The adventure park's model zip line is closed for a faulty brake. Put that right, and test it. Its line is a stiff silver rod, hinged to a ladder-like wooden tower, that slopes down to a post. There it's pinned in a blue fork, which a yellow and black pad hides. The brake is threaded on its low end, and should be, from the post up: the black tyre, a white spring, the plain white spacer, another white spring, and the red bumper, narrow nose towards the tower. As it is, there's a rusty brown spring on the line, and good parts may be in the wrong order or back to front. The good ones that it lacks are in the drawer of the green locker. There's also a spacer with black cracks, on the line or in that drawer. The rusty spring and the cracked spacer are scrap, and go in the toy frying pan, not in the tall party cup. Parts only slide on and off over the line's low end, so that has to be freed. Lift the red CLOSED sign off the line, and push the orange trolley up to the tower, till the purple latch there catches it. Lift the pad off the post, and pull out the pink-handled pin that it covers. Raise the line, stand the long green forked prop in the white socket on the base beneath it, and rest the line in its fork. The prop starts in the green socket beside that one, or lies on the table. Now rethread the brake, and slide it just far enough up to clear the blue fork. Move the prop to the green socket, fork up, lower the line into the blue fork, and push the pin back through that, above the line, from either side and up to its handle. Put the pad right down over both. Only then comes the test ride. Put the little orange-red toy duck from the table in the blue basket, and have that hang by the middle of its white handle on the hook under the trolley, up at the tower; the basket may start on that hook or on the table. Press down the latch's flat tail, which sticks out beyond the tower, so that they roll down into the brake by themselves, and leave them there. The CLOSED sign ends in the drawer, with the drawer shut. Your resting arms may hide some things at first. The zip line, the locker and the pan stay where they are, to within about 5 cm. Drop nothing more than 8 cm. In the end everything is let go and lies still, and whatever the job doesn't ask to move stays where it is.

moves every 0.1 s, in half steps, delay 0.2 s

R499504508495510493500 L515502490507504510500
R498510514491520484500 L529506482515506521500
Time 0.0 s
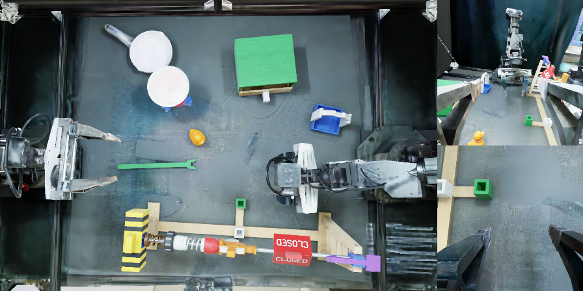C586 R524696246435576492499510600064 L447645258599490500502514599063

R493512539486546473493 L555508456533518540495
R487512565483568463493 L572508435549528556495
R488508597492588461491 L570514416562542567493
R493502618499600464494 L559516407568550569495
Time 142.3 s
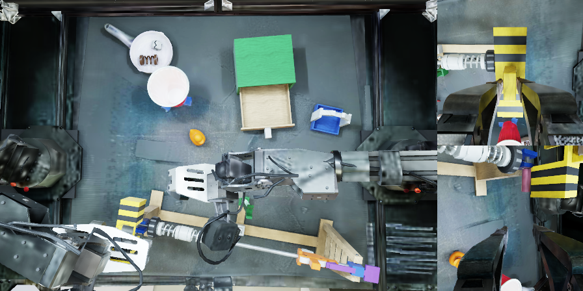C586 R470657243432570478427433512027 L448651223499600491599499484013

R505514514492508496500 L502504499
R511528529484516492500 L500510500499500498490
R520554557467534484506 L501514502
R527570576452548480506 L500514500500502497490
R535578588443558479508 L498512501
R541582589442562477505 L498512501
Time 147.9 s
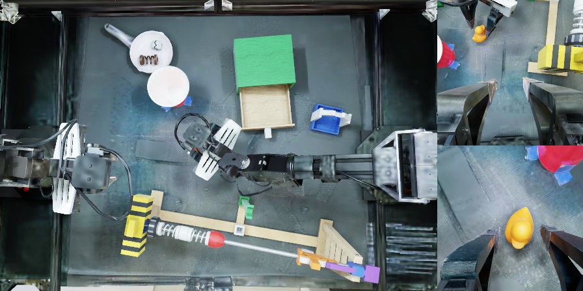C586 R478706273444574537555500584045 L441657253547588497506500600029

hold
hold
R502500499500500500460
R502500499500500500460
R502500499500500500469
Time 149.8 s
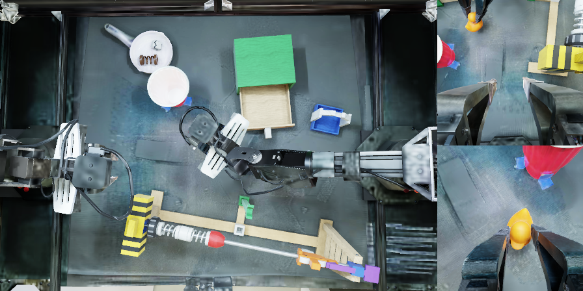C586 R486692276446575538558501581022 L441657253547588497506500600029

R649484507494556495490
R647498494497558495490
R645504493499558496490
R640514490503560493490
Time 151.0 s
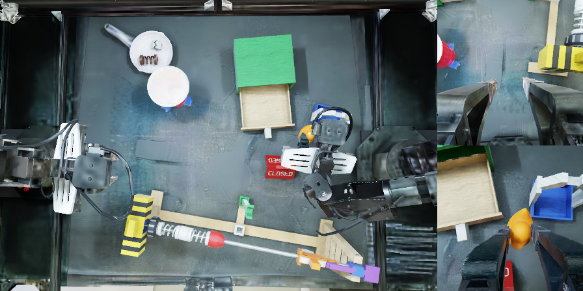C586 R552693272512574566598502479022 L441657253547588497506500600029

R559518493515524490490
R536512499510512490490
R523510501506504491490
R517508503504500492490
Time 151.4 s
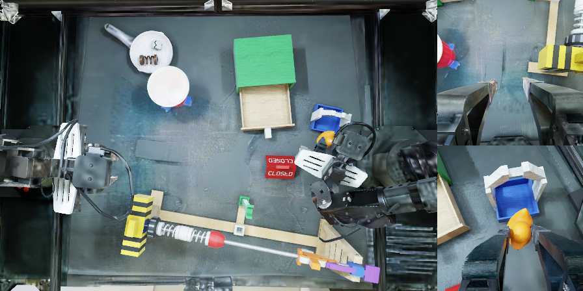C586 R561695269525570567592503462022 L441657253547588497506500600029

R513506505504500492490
R512506504505500494490
R511506505505500494490
R510504503504500495490
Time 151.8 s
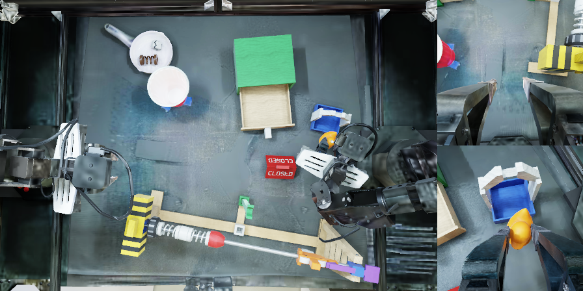C586 R562695269527569567592502461022 L441657253547588497506500600029

R504502502
hold
hold
hold
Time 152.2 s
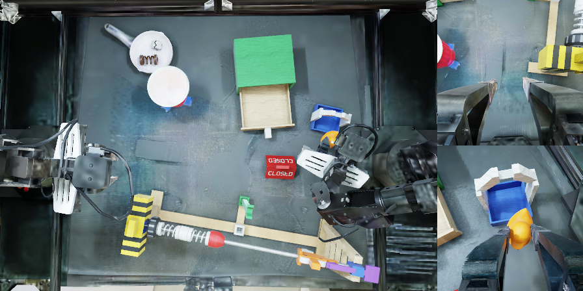C586 R563696270528568568592501461022 L441657253547588497506500600029

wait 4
R501502509508496497490
R500504514514492495490
R501504522518490495490
R502504523520488493490
R503504525519488492490
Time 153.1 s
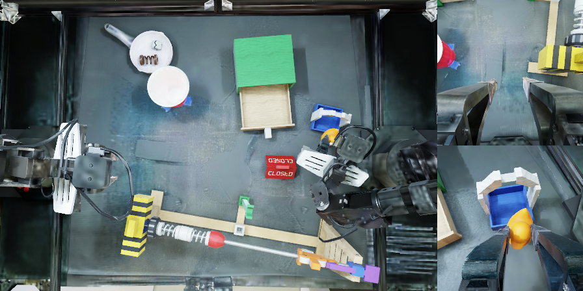C586 R563696272527562573594501465022 L441657253547588497506500600029

R502504523519490492490
R503504522515492494490
R502504523515490497490
R502504523513490498490
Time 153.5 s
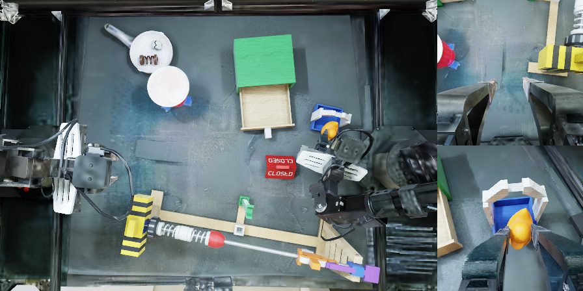C586 R564697276525553581596500471022 L441657253547588497506500600029

R503504522512490496490
R504508519508492497490
R503510518504494499490
R502516513498496501490
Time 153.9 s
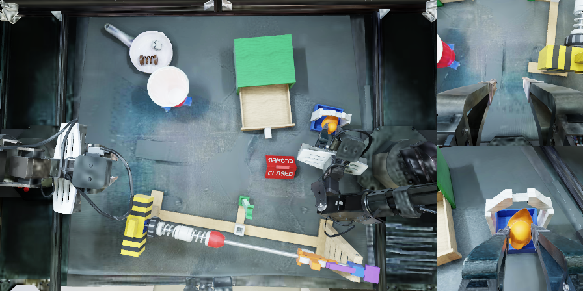C586 R564698280521547586597501476022 L441657253547588497506500600029

R504518512494500502490
R505518511491502501490
R505518511490502502490
R504518509487502502490
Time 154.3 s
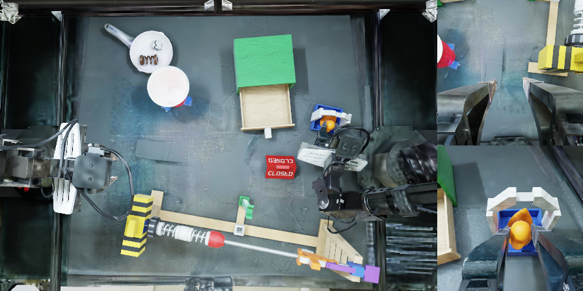C586 R564701281518548586598501479022 L441657253547588497506500600029

R504516509483502504490
R504514509483502504490
R504512509483502504490
R505506507490502502490
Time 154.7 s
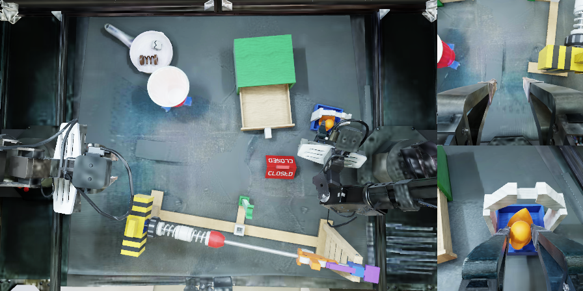C586 R564704282517555582598501479022 L441657253547588497506500600029

R503502505
R502500503
hold
R502498503
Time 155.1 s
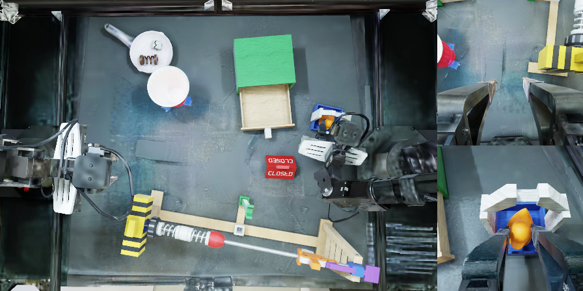C586 R564705283517559579598500479022 L441657253547588497506500600029

hold
hold
hold
hold
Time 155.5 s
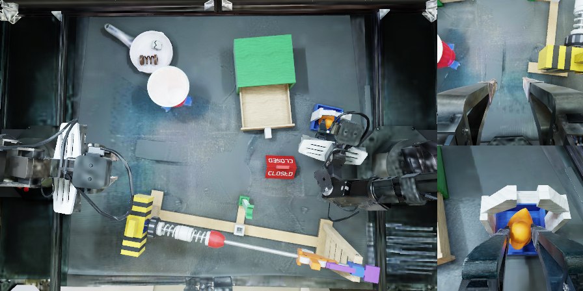C586 R565705283517559579598501478022 L441657253547588497506500600029

hold
R502500499500500500514
R501500502500500500509
R500502500500500500507
hold
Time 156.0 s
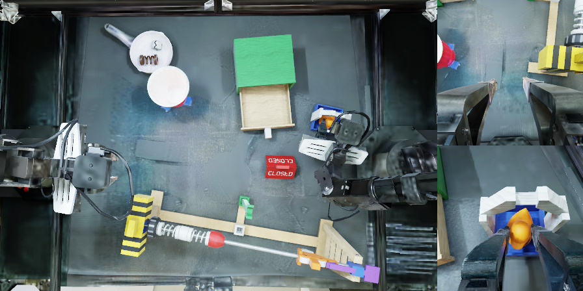C586 R565705283517559579598500478027 L441657253547588497506500600029

hold
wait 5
R499492491
R498486480
R494476470
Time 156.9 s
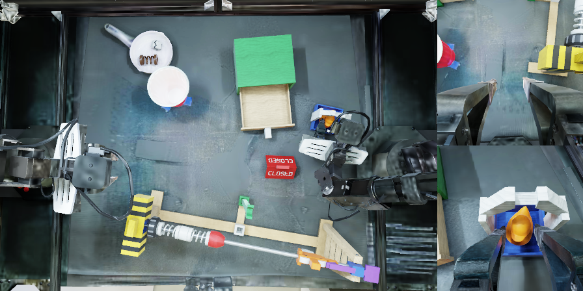C586 R565705283518559579598500478031 L441657253547588497506500600029

R489472464
R484456460491498504500
R482442457480500507500
R498444462460496499500
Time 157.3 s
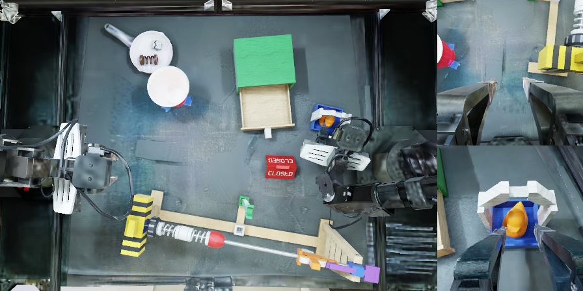C586 R565700278518560578597499478031 L441657253547588497506500600029

R520452469446492489500
R545472483435488480500
R560486492432486472500
R572502498430484466500 L525504504
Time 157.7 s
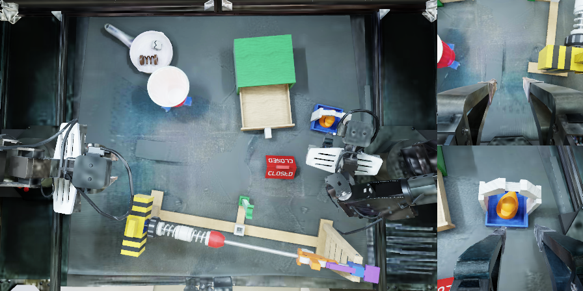C586 R568693272520579558598485487031 L441657253547588497506500600029

R580510502430482464500 L547508508500500497500
R575514499430478471504 L591514519499498496500
R570514492430476481500 L623516526500498493500
R551512479431472502505 L643518529500498493500
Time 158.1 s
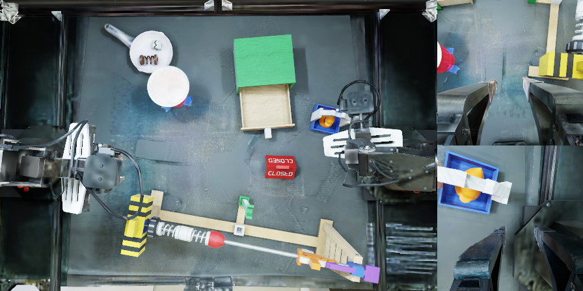C586 R582693273534591524592462513032 L449659254547588497506500600029

R538510471432468518500 L647518528499498491500
R515508470441464537500 L648524525499500491500
R502508472449464549500 L648526523499500491500
R488504479463462558500 L645534515499500491500
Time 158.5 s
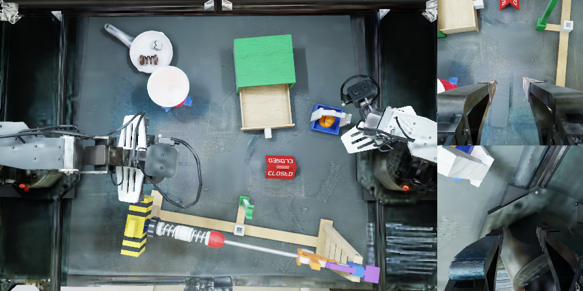C586 R590695268527596491586481547036 L474664258550587497506500600029

R479502488473462566500 L642540510500500490500
R468498500492460569500 L637552504499500488500
R465496513506462571500 L634554499499502488500
R461492528522464570506 L629558495500502490500
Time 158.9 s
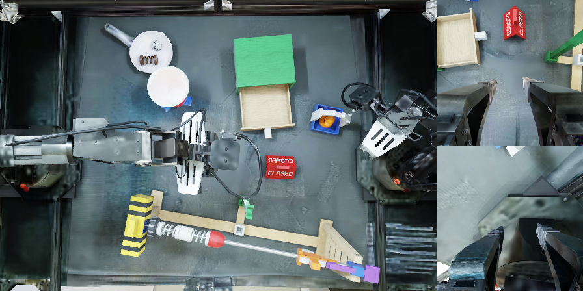C586 R588696266495597476569521569036 L499674260553585496507500600029

R460490538532468566506 L628556490500502490500
R466486549545470557505 L605556482499502491500
R469482556555472550500 L585550472499504491500
R478480555553480536500 L558532474500502493500
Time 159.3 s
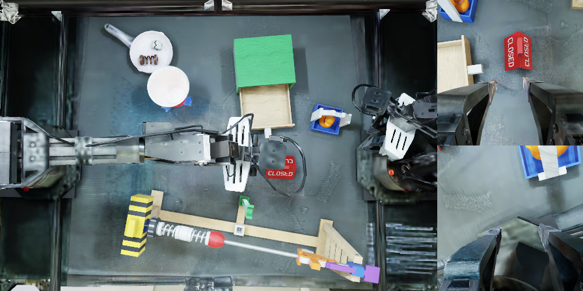C586 R583695270465593485541529586042 L518687259554584496507500600029

R485482552546486527500 L538512478500500493500
R489484540534490517500 L521490488500500493500
R491486533526494513500 L512476496500500493500
R493490522516498508500 L507470500498500494500
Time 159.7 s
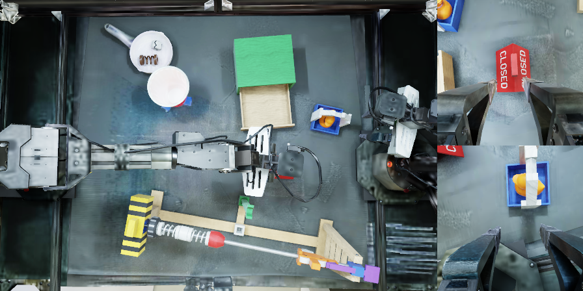C586 R580693280447585508523505597043 L527697255555583495509500600029

R496494512506502505500 L506470501
R496494508 L506468501
R495494506 L503472500
R495494506 L504472502
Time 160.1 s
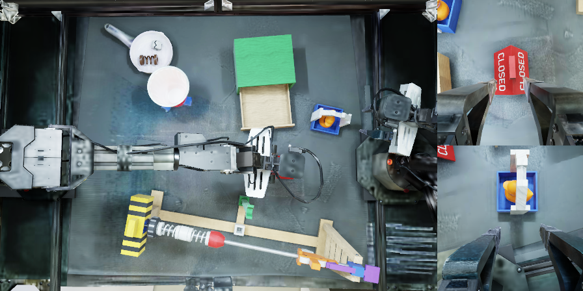C586 R580692282445583513521499598043 L528697255555583495509501600029

R495496506 L502474503
R496496505 L503474500
R498498504 L502480503
R498496504 L501490502
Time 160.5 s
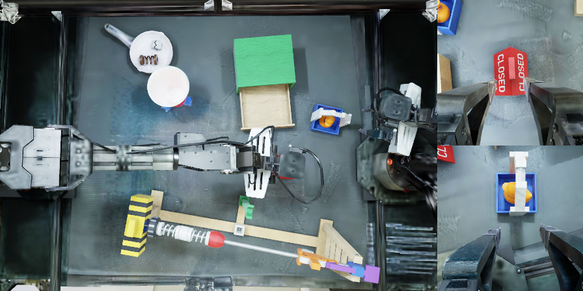C586 R579692282444582513522499598043 L528695254556582494509501600029

R500498503 L501496502
hold
hold
hold
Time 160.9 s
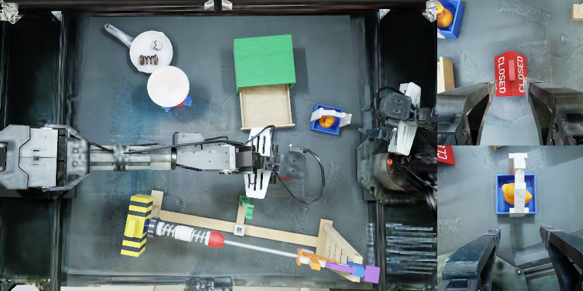C586 R579692282444582513522499598043 L528694254557582494509501600029

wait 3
R491514504 L509516499
R480530507 L518532497
R471542504 L525548497
R469548497 L525566497
R473544497 L522564497
R478538496497500502500 L519558496
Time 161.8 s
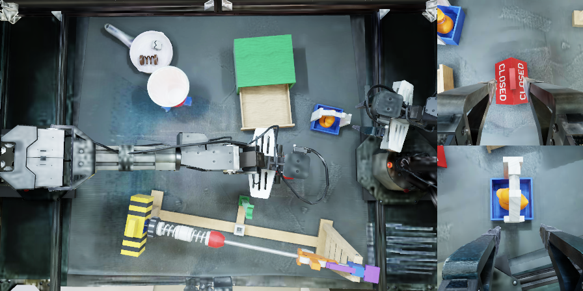C586 R576696285444582514522498598043 L532696254559581494509500600029

R485526493 L512542496
R494516492 L503534498
R498508490 L498526497
R499508488 L496526498
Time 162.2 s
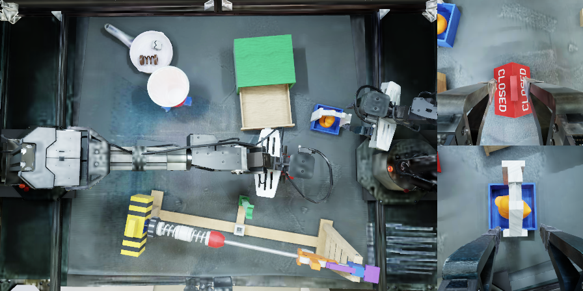C586 R573700285443581514523499597043 L535700254559581494509500600029

R499508488499498498460 L496526498501498504471
R500506490499498498460 L496524498501498504471
R500506493499498498471 L498514497501500502483
R500504493497500500477 L498510497501500502494
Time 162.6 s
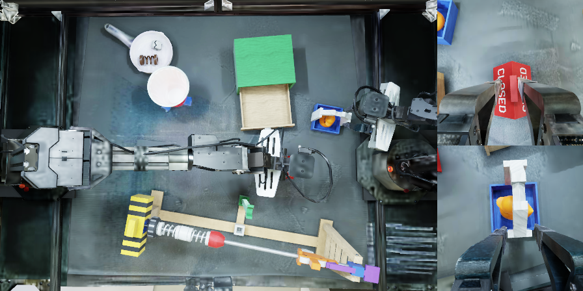C586 R573700285443581514522499597024 L535702255558581495508500600007

R501504494499500498477 L498508497501500502494
R501504494499498498477 L495510496500500503494
R501504494 L497508495
R501504494 L497508495
